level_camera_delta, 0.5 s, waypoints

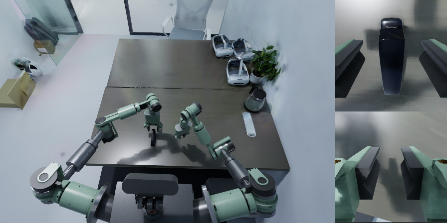R 101 1134 563, 1 99 14, 92 -7 38, 21. L -93 1184 641, -1 99 -10, 100 0 -4, 55. Camera 1249, 1 83 56, 100 -1 0

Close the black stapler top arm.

R500500500500500500501 L500470498500500500505
